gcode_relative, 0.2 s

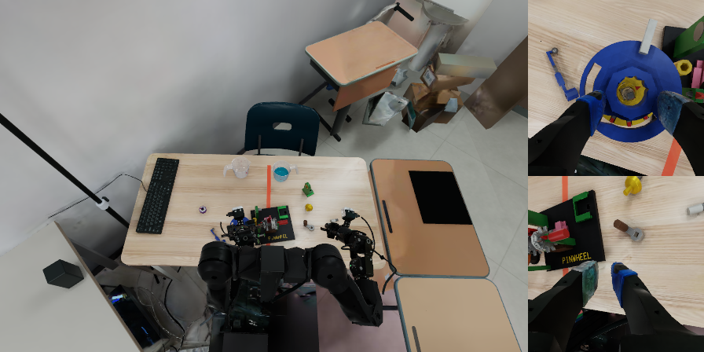R 215 -237 210, 57 33 -75, 0 -91 -41, 10. L 224 121 151, 53 17 -83, 29 -96 0, 43. Camera -172 31 1268, 50 0 -87, 3 -100 2

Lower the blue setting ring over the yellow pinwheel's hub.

T1 G91 G1 X0.0 Y0.0 Z0.0 A0.0 B0.0 C0.0 S9.6
T2 G91 G1 X-0.3 Y-0.2 Z-6.0 A0.0 B0.0 C0.0 S0.0
